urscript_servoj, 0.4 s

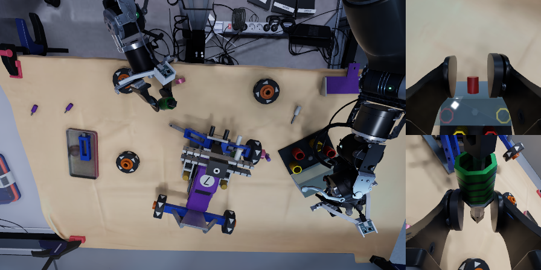R joints -34 11 -12 123 -36 9 -11, 236 -101 133, 92 27 -29, 39 -69 60, 30. L joints -50 -42 46 58 -57 36 31, 500 391 144, 70 42 -58, 51 -86 0, 34. Camera 120 12 679, 34 -2 -94, -2 100 -2
servoj([-0.5849, 0.1857, -0.2139, 2.1385, -0.6207, 0.1520, -0.1892]) # right
rq_move(170) # right
servoj([-0.8788, -0.7259, 0.8025, 1.0159, -1.0001, 0.6365, 0.5494]) # left
rq_move(159) # left

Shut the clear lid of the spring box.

rq_move(255) # right
servoj([-0.8698, -0.7065, 0.8019, 0.9651, -1.0157, 0.6124, 0.5512]) # left
rq_move(162) # left
